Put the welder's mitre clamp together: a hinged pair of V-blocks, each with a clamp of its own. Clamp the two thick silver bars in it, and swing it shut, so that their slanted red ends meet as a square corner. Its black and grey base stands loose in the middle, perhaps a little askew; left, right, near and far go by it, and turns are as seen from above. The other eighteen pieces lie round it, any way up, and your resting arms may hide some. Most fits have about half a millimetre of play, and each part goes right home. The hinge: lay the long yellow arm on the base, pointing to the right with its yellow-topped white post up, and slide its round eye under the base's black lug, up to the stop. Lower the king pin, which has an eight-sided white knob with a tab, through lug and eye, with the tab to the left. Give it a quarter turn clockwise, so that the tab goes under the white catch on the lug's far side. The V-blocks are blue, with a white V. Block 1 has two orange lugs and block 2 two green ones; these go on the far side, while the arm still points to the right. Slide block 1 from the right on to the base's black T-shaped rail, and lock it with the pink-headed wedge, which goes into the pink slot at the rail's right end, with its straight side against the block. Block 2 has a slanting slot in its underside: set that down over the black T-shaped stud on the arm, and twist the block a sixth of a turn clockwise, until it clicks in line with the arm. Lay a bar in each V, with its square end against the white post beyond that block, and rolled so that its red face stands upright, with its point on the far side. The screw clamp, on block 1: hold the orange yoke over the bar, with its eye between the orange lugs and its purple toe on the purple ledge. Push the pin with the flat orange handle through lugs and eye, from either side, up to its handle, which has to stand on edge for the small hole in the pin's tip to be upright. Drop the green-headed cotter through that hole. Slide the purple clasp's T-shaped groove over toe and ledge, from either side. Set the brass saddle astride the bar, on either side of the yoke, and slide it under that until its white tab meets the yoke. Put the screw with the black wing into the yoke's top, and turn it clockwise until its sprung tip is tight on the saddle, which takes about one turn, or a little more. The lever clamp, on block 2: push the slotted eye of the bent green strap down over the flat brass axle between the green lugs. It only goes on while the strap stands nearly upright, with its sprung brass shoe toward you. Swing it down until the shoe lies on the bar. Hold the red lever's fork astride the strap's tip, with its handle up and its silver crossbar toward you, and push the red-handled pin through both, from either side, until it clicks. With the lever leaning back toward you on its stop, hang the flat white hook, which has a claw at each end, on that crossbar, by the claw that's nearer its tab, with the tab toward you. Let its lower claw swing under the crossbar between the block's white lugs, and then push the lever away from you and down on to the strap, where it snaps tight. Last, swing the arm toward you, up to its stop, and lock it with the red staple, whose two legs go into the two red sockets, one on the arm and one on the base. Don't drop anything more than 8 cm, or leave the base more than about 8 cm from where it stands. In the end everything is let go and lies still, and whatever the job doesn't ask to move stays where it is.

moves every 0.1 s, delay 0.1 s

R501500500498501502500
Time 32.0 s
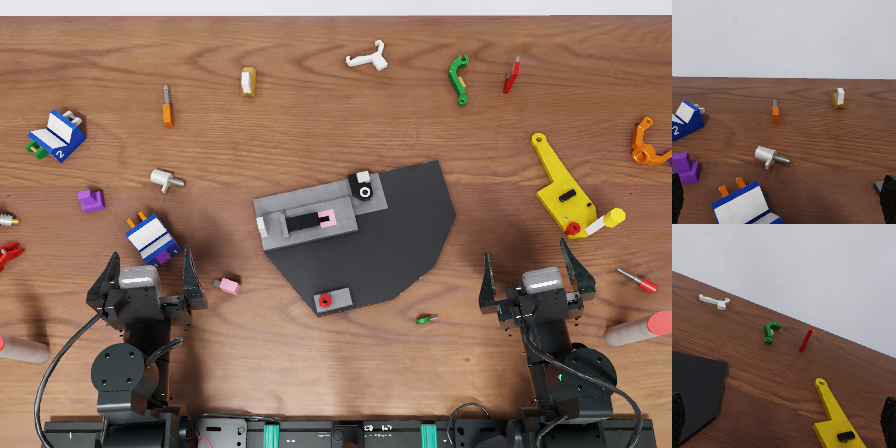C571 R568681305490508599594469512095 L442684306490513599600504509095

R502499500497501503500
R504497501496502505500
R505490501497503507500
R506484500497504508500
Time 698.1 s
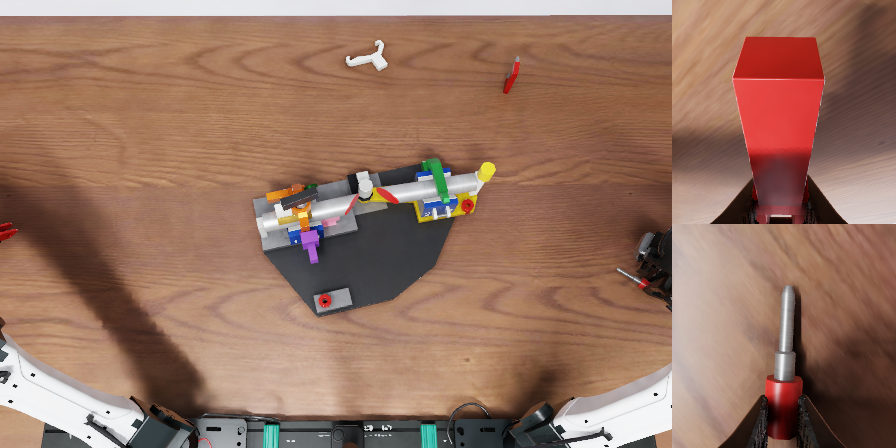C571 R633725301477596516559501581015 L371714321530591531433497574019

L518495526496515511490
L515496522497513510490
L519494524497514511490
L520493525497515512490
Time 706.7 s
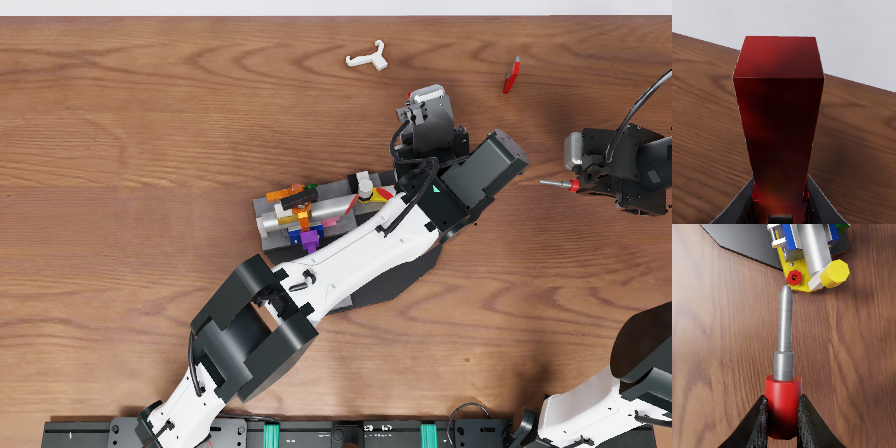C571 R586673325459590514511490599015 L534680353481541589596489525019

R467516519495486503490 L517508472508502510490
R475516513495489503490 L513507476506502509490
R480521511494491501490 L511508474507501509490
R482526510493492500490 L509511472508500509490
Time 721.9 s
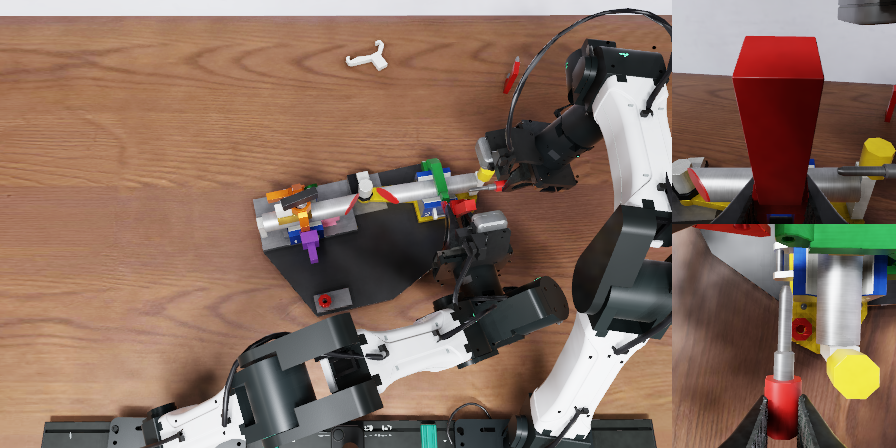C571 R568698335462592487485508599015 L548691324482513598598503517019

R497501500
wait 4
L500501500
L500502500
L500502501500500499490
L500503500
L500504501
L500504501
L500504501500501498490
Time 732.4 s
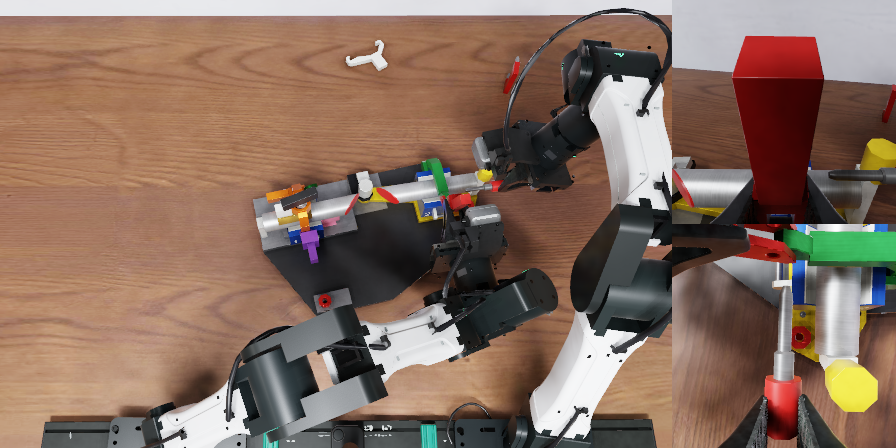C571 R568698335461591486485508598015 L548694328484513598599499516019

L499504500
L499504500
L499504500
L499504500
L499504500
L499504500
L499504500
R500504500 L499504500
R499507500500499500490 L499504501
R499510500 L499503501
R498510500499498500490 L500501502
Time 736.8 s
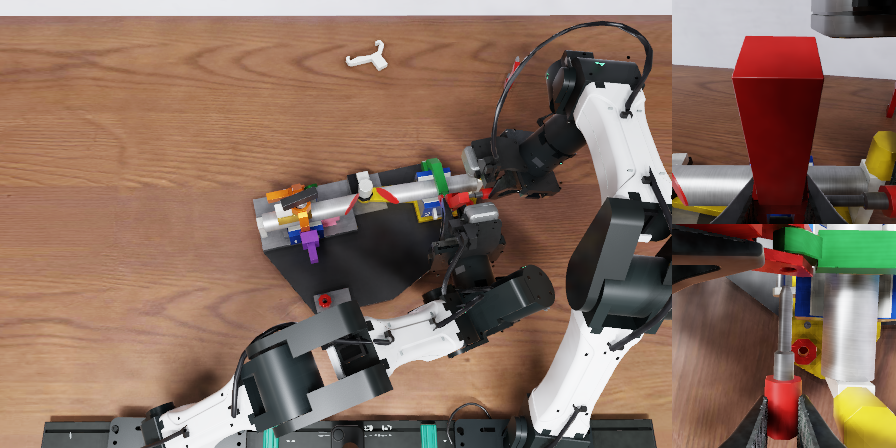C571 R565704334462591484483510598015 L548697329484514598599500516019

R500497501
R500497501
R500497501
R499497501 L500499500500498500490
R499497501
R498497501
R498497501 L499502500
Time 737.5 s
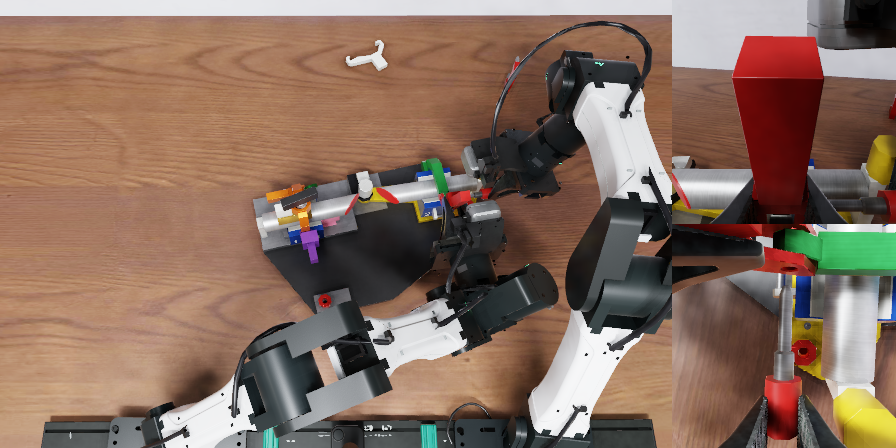C571 R565704334462591484483510598015 L548695329483513598598501518019

R498497501 L499503500
R499497501 L500503500
R500497501 L500503500
R500497501 L500503500
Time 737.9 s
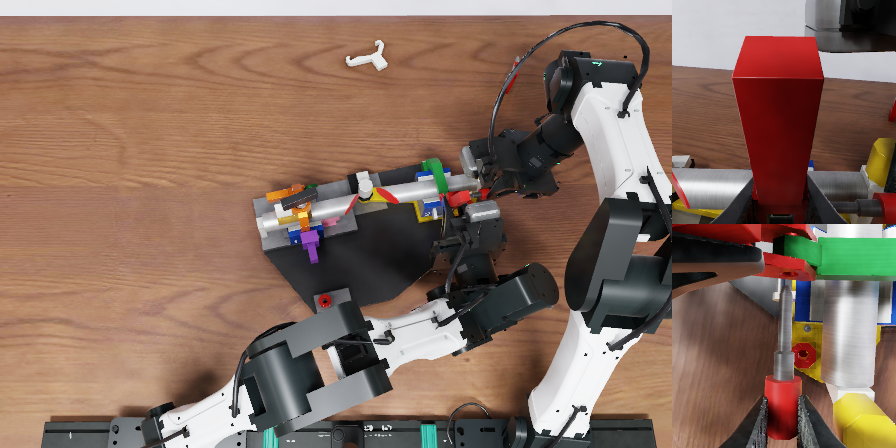C571 R565704334462591484483510598015 L548696329482513597598500518019

R500497501 L500502500
R500497501 L500502500
R500497501 L500502500
R500498501 L500502500
L500502500
L500502500
L500502500
hold
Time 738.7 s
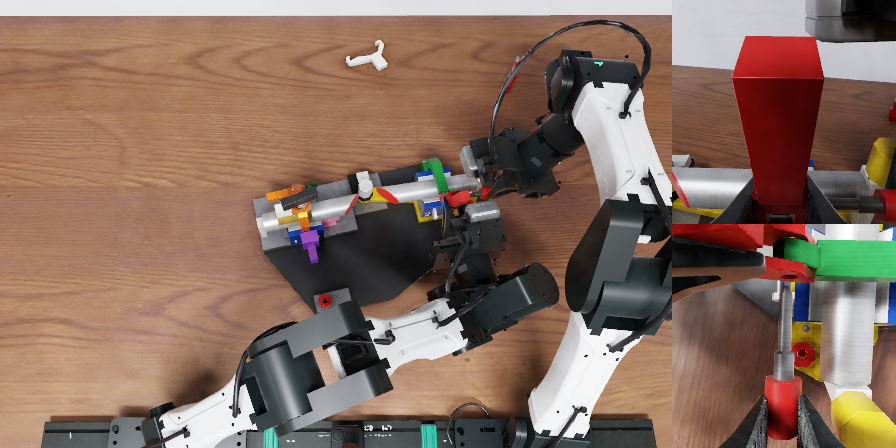C571 R565703334462591484483510598015 L548696329482513597598500518019

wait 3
R499500501 L500501499
R498499501502500499490
R498499501
R497499498
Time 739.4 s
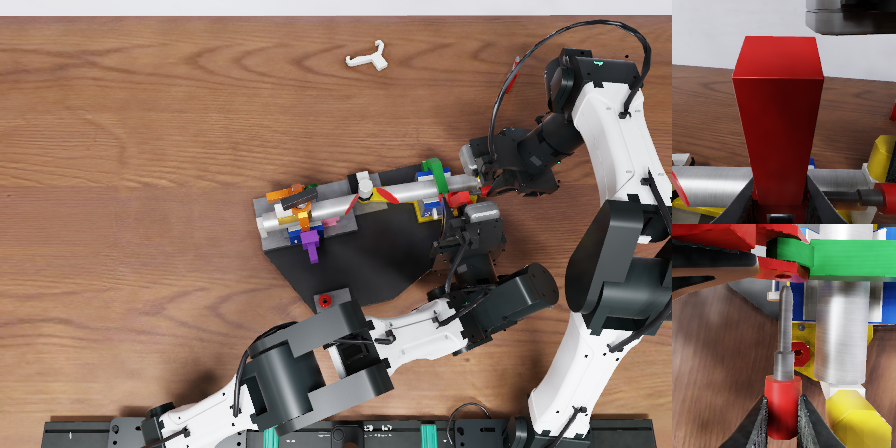C571 R564702335462592487483507598015 L548696329482513597598500518019

R498502495
R498504495
R498505494
R497505494
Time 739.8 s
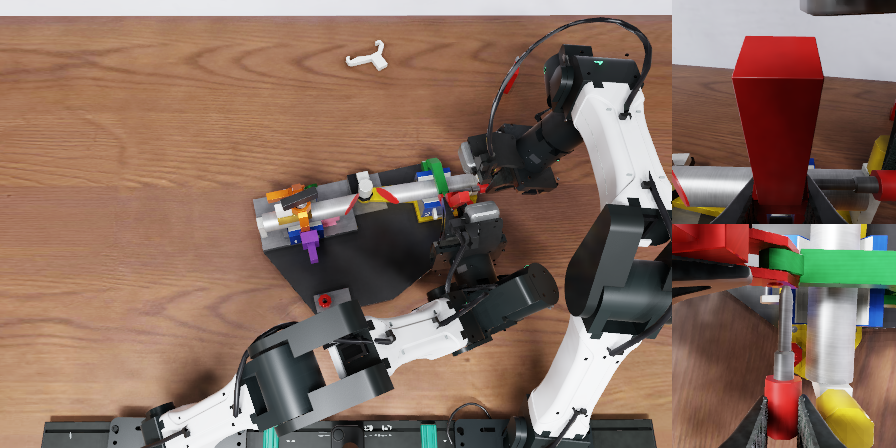C571 R564702335462592488483506598015 L548696329482513597598500518019

R497505494
R497505493497500500490
R498505493497500500490
R498505493497499500490
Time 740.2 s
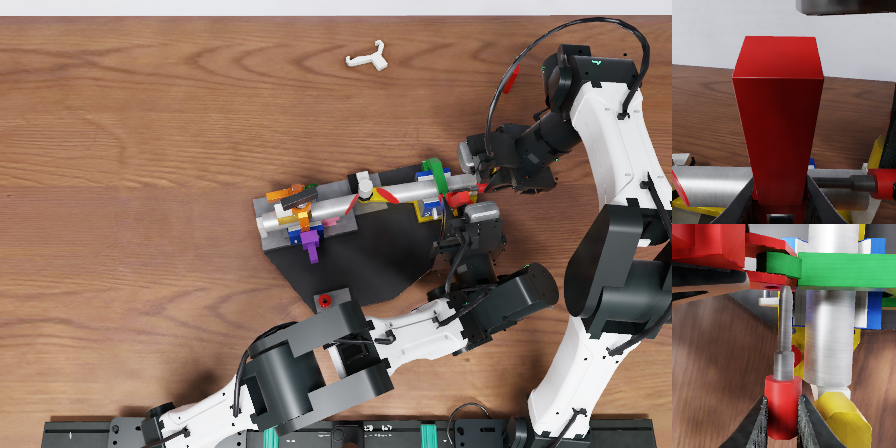C571 R563702336462592488484506598015 L548696329482513597598500518019

R498505493497499500490
R498505493
R498505493497499500490
R498505493
R498505493
R498505494
R498504495
R498503497
R498502497
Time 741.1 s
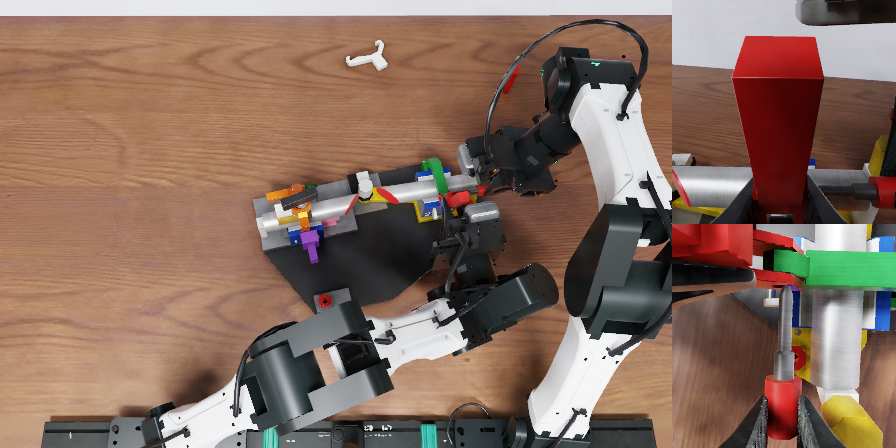C571 R563702335462592487484508598015 L548696329482513597598500518019

R498502498
R498501498
R498501498
R498501498
R499501499
hold
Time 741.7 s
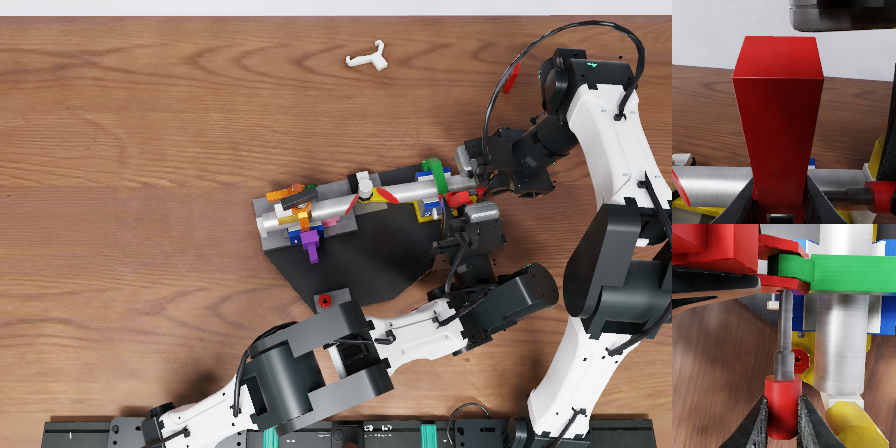C571 R563703334463592486483508598015 L548696329482513597598500518019

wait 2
R499501499
R498501499
R497501498
R497500498
R496500498499501501490
R497500499
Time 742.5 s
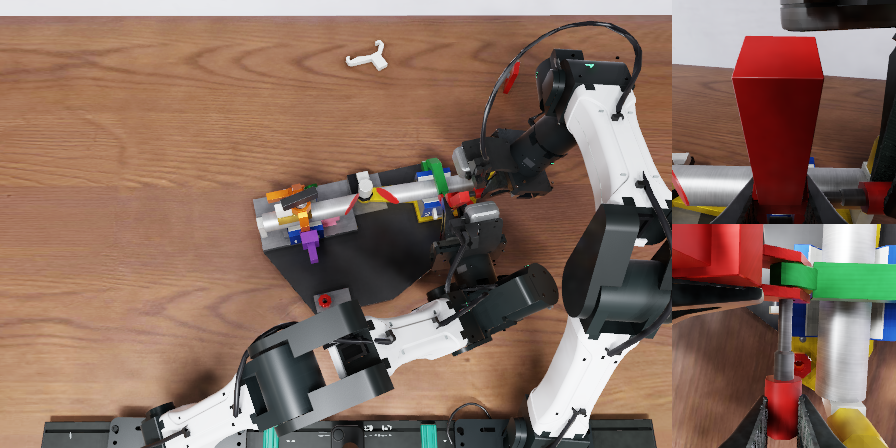C571 R562703334462592485482508598015 L548697329482514597598500518019

R496500498
R495499498
R493499498500501502490
R491499498
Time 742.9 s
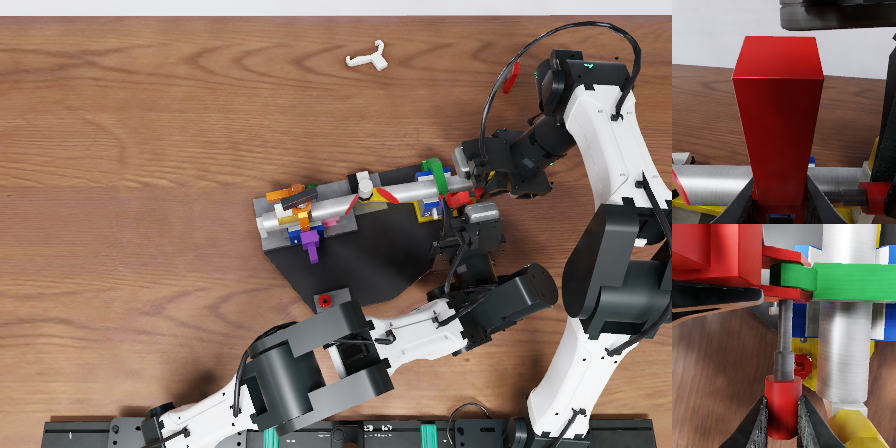C571 R562703334463592485483509598015 L548697329482514597598501518019

R490499497
R490499497
R489499497499500503490
R488499497499500503490
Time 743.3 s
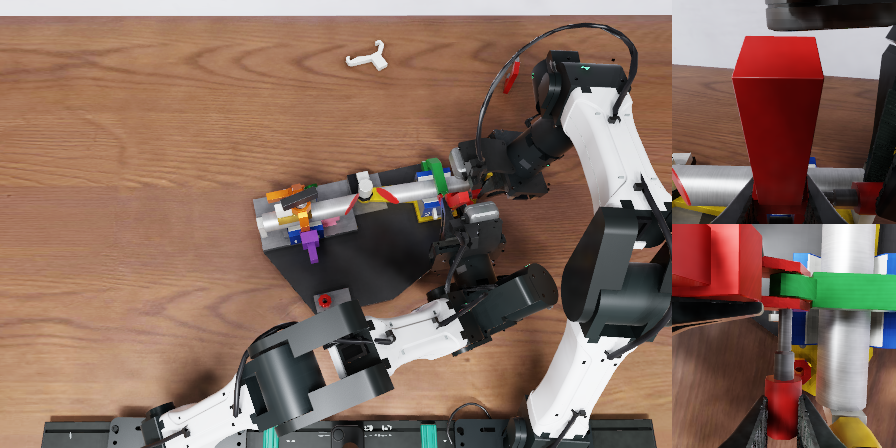C571 R560703333462592486483508598015 L548697329482513597598501518019

R489499498499500503490
R489499498499501503490
R490498498499501503490
R490498498499501503490
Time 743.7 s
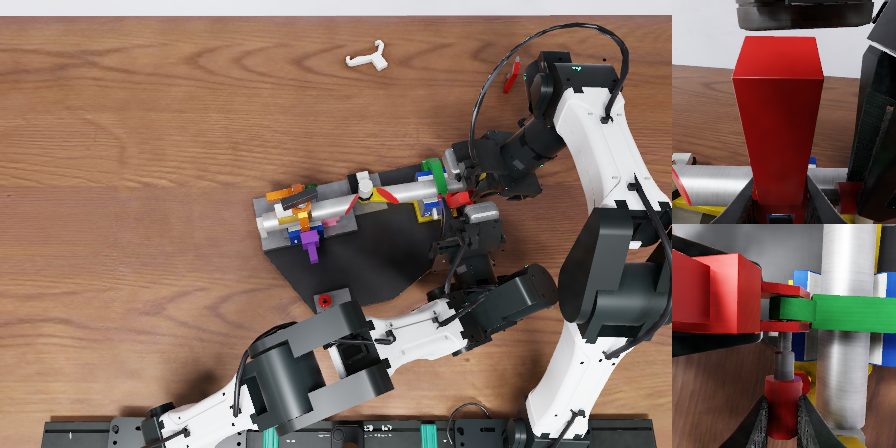C571 R558703333462591485482509598015 L548697329482513597598501518019

R490498498499501503490
R490498498500501504490
R490497498500501504490
R491497498500500503490
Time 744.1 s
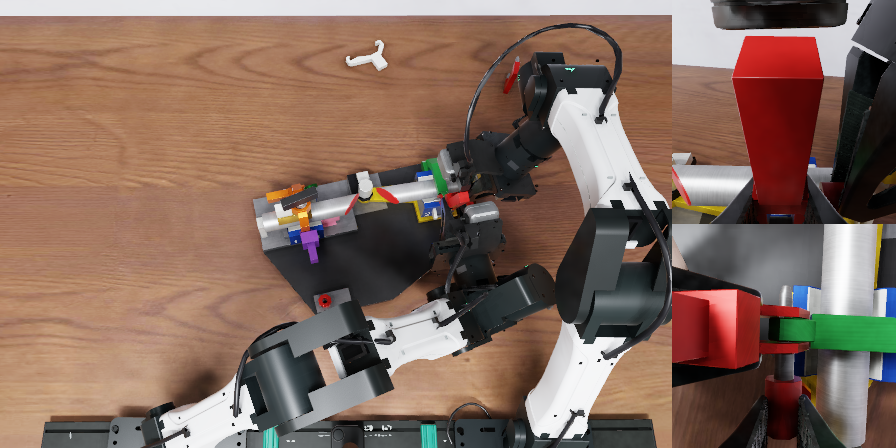C571 R556703333461591485482509598015 L548697329482513597598501518019

R489497498500500504490
R488496498500500504490
R488496498499500504490
R489497498499500504490
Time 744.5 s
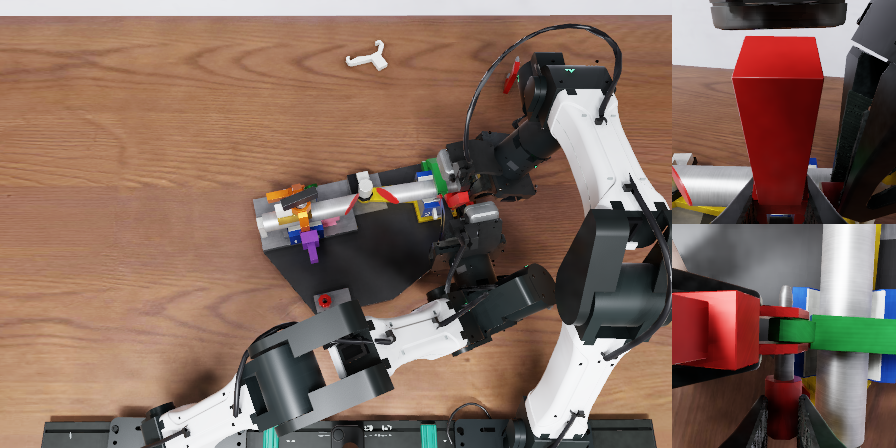C571 R556703333461591485483509598015 L548696329481513597598501519019

R489497498499500504490
R489497498499500504490
R489497498499500504490
R489497498499500504490
R489497498499500504490
R489497498499500504490
R493498499500500502490
R497499500500500501490
R501500500500500499490
R504501501500500498490
R504501501500500498514
R504501501500500498514
R504501501500500498511
R507501502
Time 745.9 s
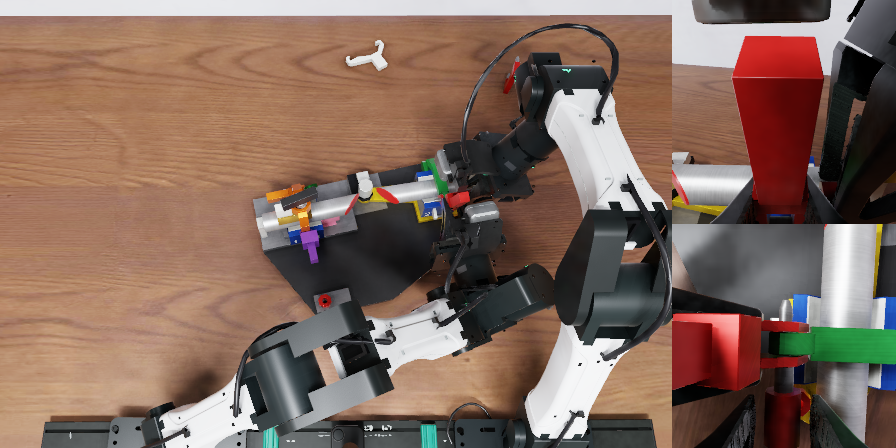C571 R555703332460590484482509598028 L548697329482514597598500518019

R508501502
R508501502
R508501502 L495500500502498501490
R508501502 L492500499502496502490
R508501502 L491502499501496504516
